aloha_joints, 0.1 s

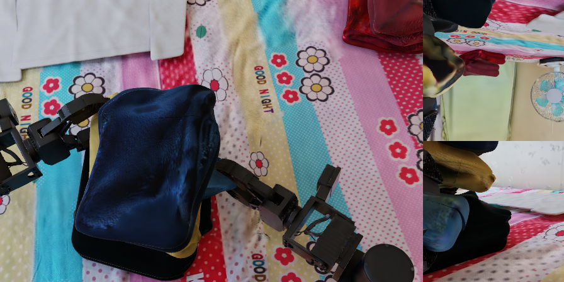R joints 8 -23 13 -101 -105 30 -3, 440 -43 85, 67 71 -20, -14 -14 -98, 37. L joints -42 28 -11 -39 80 71 -36, 571 169 137, 49 -86 -9, 4 -8 100, 66. Camera 155 2 819, 44 -4 -90, -8 -100 0
[-0.735, 0.493, -0.198, -0.687, 1.404, 1.233, -0.632, 0.80, 0.135, -0.398, 0.220, -1.759, -1.833, 0.531, -0.050, 0.44]

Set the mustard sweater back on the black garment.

[-0.698, 0.517, -0.169, -0.719, 1.453, 1.230, -0.598, 0.32, 0.166, -0.461, 0.164, -1.760, -1.874, 0.559, -0.020, 0.00]
